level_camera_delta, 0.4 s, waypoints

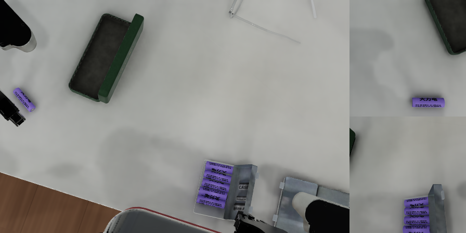R 115 959 54, -35 83 43, 87 46 -19, 9. L -287 948 246, 0 100 -1, 68 -1 -73, 58. Camera 1017, 0 97 23, 100 0 0

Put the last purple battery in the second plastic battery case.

R500500500500500500494 L492500504501501500501
